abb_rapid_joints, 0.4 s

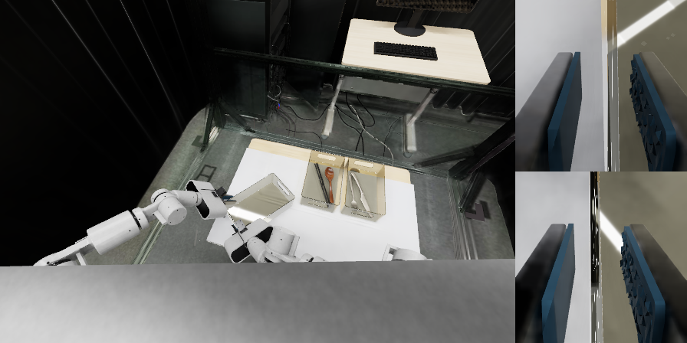R joints -79 109 36 -52 -33 35 41, 371 95 63, 60 38 -70, 56 -83 3, 18. L joints -103 -84 143 -72 -25 35 14, 483 125 63, 36 -54 -76, -83 -56 1, 20. Torso joints 283. Base. Camera 60 -1 887, 56 2 -83, -1 -100 -3
T_ROB_R: MoveAbsJ [-79.1,109.4,36.5,-51.8,-33.1,34.9,40.8], vmax, fine, tool0;
T_ROB_R: g_MoveTo 18.3;
T_ROB_L: MoveAbsJ [-103.1,-83.6,143.0,-71.8,-24.6,35.3,14.1], vmax, fine, tool0;
T_ROB_L: g_MoveTo 19.6;
Set_torso [282.9];
Set_base [0.0,0.0,0.0];

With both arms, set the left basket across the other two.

T_ROB_R: MoveAbsJ [-79.0,109.4,36.3,-51.8,-32.9,34.9,40.9], vmax, fine, tool0;
T_ROB_R: g_MoveTo 0.0;
T_ROB_L: MoveAbsJ [-103.0,-83.7,143.0,-71.7,-24.4,35.2,14.3], vmax, fine, tool0;
T_ROB_L: g_MoveTo 0.0;
